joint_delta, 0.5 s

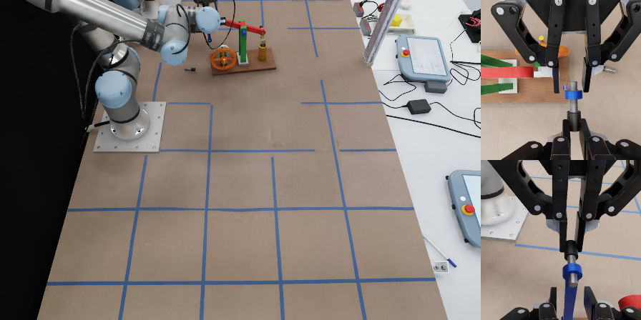R joints 93 -103 135 -116 -37 -99, 305 -13 213, -11 79 -60, 99 14 0, 31. L joints -117 -78 -116 -71 82 -305, 298 36 251, 2 -17 -98, -99 -13 1, 13. Camera 426 -1138 1018, 0 51 -86, 100 -1 0

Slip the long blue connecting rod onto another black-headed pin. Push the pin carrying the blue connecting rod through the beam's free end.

R460488447646478388499 L500500500500500500487
